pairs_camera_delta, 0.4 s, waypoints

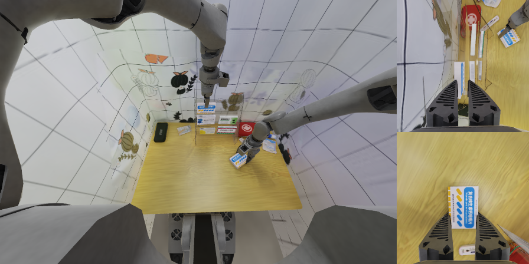R 310 176 779, 0 60 80, -54 -67 51, 80. L 48 -175 688, 0 41 91, 3 91 -41, 31. Base. Head 0 53. Camera 745, 0 -60 -80

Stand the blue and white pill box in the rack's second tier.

R: position x=-22 y=-13 z=-33 rotation rx=+8.5 ry=-2.7 rz=+3.1 grip=-3 | L: position x=+0 y=-12 z=-20 rotation rx=+0.2 ry=+0.3 rz=+0.5 grip=+1 | base forward=+0 left=+0 turn_left=+0.0
